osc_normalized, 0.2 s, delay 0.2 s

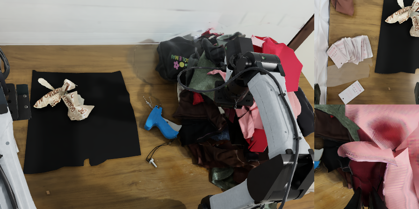R 277 -327 238, 18 -34 -92, -37 -89 26, 9. L 278 279 313, 49 0 -87, 1 -100 1, 98. Camera -102 201 872, 49 -38 -78, -28 -92 27

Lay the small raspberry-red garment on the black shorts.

[-0.009, 0.009, 0.001, -0.004, 0.004, -0.004, 1.00, 0.000, 0.000, 0.000, 0.000, 0.000, 0.000, -1.00]
